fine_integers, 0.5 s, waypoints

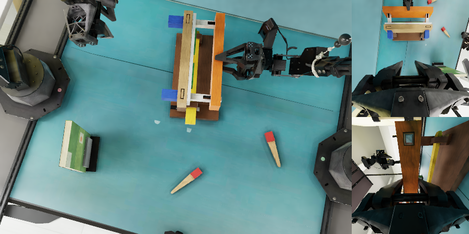R 164 -36 135, -18 98 0, 0 0 -100, 44. L 119 214 283, 8 -44 -89, -98 -17 0, 38. Camera -206 -21 979, 23 6 -97, 26 -97 0
16408,-3608,13534,-15668,-1413,1484,4377,11927,21426,28283,21453,-17981,5058,3753

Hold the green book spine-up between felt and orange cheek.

16171,-2106,13483,-15671,-1399,1485,0,11926,21424,28281,21447,-17970,5064,3800
